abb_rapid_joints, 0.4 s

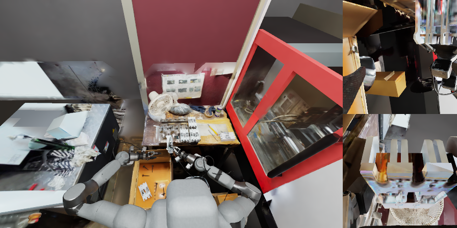R joints -29 44 -30 105 -53 2 2, 533 55 113, 62 78 -5, -15 18 97, 74. L joints -12 -18 69 -95 -131 41 23, 462 145 81, 20 -89 -40, -8 -42 90, 100. Camera -44 63 1164, 67 -2 -74, -3 -100 1
T_ROB_R: MoveAbsJ [-29.0,43.8,-29.8,105.0,-53.3,1.9,1.9], vmax, fine, tool0;
T_ROB_R: g_MoveTo 74.4;
T_ROB_L: MoveAbsJ [-12.1,-17.9,69.2,-95.1,-130.9,41.4,23.0], vmax, fine, tool0;
T_ROB_L: g_MoveTo 100.3;

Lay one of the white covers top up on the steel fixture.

T_ROB_R: MoveAbsJ [-13.4,45.7,-31.0,107.0,-52.7,7.6,-26.5], vmax, fine, tool0;
T_ROB_R: g_MoveTo 33.1;
T_ROB_L: MoveAbsJ [-20.4,-18.0,78.0,-105.2,-141.6,38.0,-7.3], vmax, fine, tool0;
T_ROB_L: g_MoveTo 99.9;
